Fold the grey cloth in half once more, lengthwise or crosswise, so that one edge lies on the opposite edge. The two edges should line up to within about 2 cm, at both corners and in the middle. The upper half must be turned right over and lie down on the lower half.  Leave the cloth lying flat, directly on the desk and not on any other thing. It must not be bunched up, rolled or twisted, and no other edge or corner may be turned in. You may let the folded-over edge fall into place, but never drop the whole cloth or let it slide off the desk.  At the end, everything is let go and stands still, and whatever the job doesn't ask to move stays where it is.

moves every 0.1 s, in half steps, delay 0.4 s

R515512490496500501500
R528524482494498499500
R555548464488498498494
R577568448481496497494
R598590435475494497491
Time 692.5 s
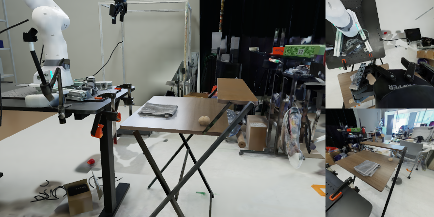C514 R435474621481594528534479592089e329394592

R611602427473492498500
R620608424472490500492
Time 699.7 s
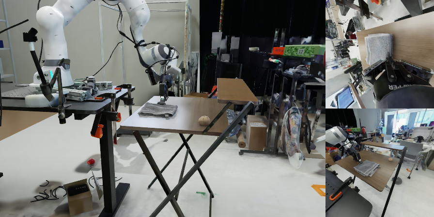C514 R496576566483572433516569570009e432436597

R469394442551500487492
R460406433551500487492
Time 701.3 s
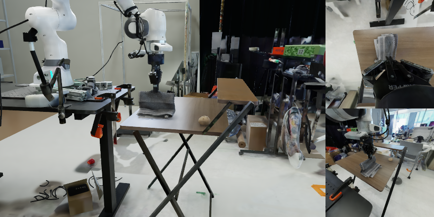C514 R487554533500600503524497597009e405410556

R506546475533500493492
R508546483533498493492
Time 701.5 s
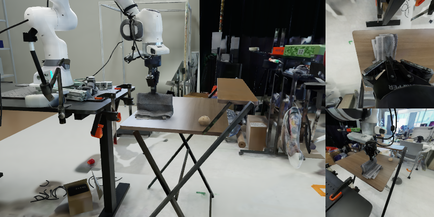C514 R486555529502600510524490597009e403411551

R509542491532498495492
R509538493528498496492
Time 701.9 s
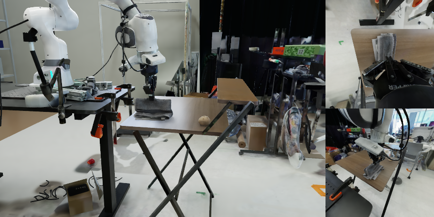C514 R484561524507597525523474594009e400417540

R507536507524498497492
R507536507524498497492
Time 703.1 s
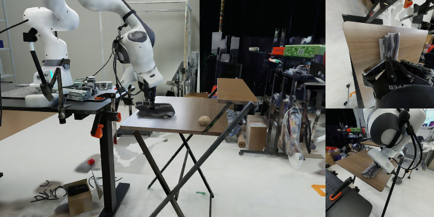C514 R485569521513586549520449584009e397432525

R500504500
hold
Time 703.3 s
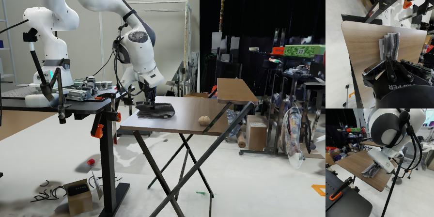C514 R485569521513586550520449584009e397432525

hold
R497502494498500502514
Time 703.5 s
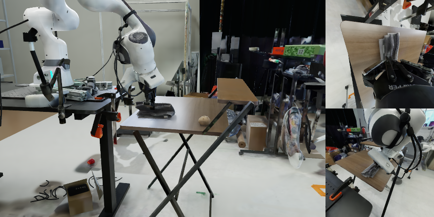C514 R485570522512586550520448583009e397433525

R496502488498500502514
R493498479498500502524
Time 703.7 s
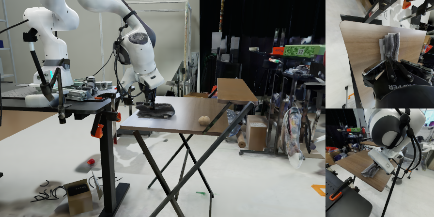C514 R485570522512585551520448583009e397433525

R490492473498500500514
R493468469486500504526
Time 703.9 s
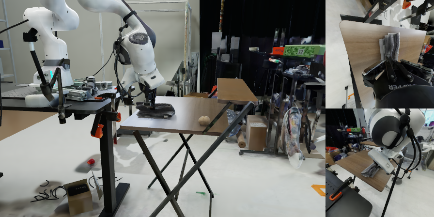C514 R485570522512585551520448583009e398433525

R495446468473500508520
R506406485457500512533
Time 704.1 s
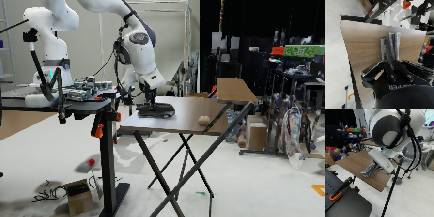C514 R485570521512585551520448583023e398433525

R516372502446500516527
R529354530438502517534
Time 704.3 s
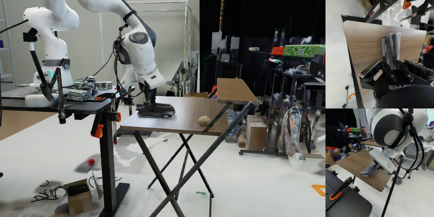C514 R485569519512586550520448583033e398433525

R533348548436502517525
R513390534451504513515
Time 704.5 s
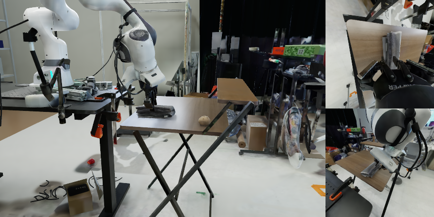C514 R486567518512587547520451585044e398431527

R490434516467506507505
R470476490482506505500
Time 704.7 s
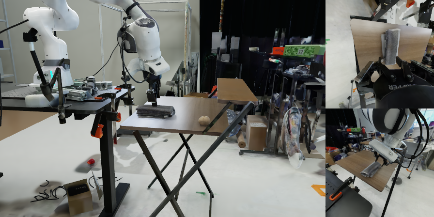C514 R491556518508594535520465591068e401422535

R462502475488506504500
R468510474492506501500
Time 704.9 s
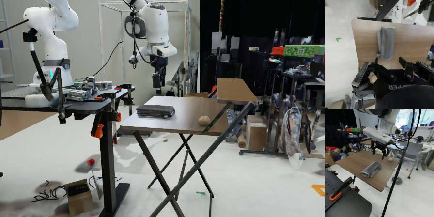C514 R495548522505597525520475595080e402416543

R477506483492506501500
R487500494494504499500
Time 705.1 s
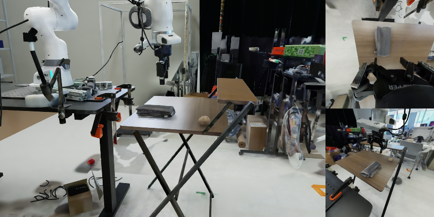C514 R497542526504598518520482596083e402412549

R494494499
R496490503
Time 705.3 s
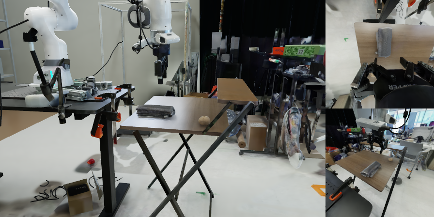C514 R495542524502599516522484596083e402411550

R498490502
R500494502
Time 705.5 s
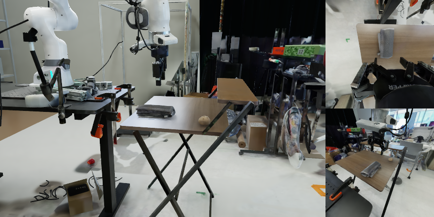C514 R493544523503599515523485596083e401411549

hold
R502502502
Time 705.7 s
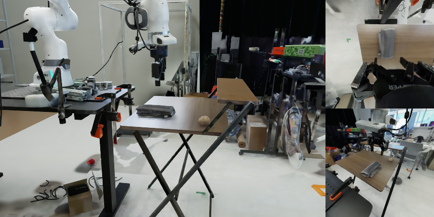C514 R493543522503599514523486596083e401410550

R502504502
R504504501
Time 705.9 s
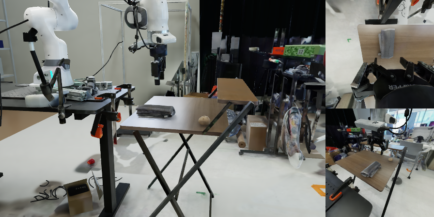C514 R493542522503599513523487596083e400409550

R504504499
R504504499
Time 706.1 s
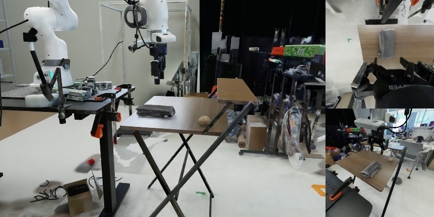C514 R493542523503599513523486596083e400409550

R504504499
R504504499
R504504499
R504504499
R504504499
R504502499
R504502499
R504500497
R504498497
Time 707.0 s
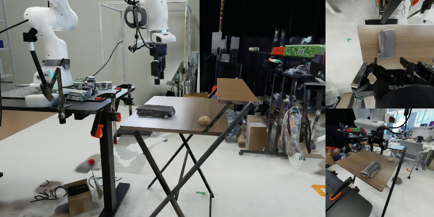C514 R493542523503599513523486596083e400409550

hold
hold
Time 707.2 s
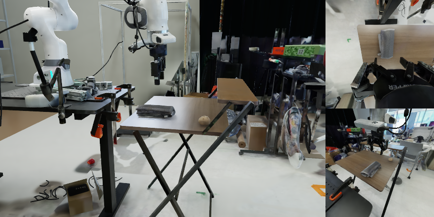C514 R493543523503599514523486596083e400409550

hold
hold
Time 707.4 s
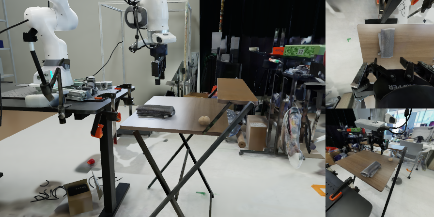C514 R493542523504599513523486596083e401410550

done
